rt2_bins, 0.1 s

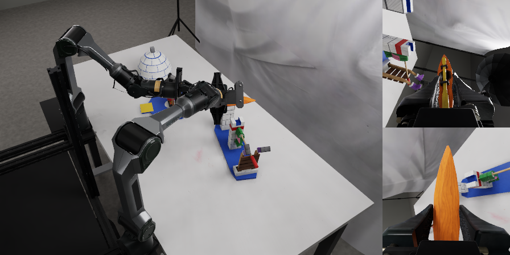R 419 -94 279, 62 45 -64, -34 -58 -74, 41. L 376 -6 269, 81 -59 -3, 16 17 97, 21. Camera -127 -825 1009, 36 63 -69, 86 -50 0

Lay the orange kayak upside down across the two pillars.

0 133 132 126 113 121 145 180 142 136 114 137 124 118 199
